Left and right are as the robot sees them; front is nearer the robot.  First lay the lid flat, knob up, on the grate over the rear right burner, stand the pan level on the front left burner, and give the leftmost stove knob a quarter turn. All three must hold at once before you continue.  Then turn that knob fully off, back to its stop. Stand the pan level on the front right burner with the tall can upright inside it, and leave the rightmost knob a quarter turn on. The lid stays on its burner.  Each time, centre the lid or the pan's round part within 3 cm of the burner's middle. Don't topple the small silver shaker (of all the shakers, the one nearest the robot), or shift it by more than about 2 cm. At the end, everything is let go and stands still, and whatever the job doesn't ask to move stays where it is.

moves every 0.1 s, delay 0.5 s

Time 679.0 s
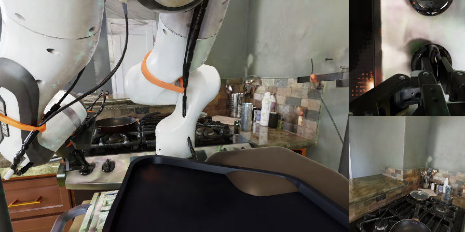C511 R419576400511583554517552416013e493459307

R501499501502499500511
R501498502
R501497503
R501497503
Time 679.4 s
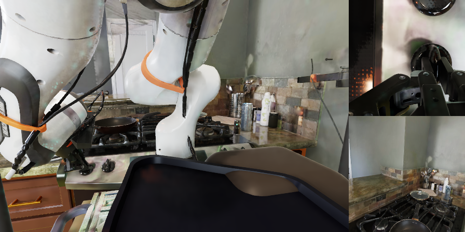C511 R419576400511583554520552417017e493459307

R502498503
R502498503
R502498503
R501498502
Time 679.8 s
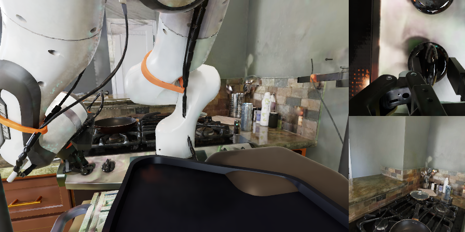C511 R419577399510583555521552417032e493459307

R500498501
R500498501
R500498501
hold
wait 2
